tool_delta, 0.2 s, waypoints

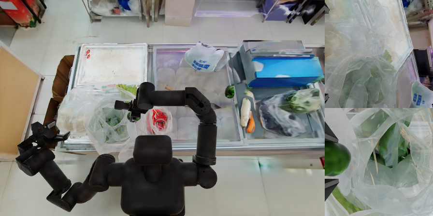R -179 1006 315, -34 94 3, 8 0 100, 56. L -567 957 230, 41 59 70, 86 1 -51, 107. Camera 1267, 1 94 34, 100 -1 0

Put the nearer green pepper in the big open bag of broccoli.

R494500514500500500460
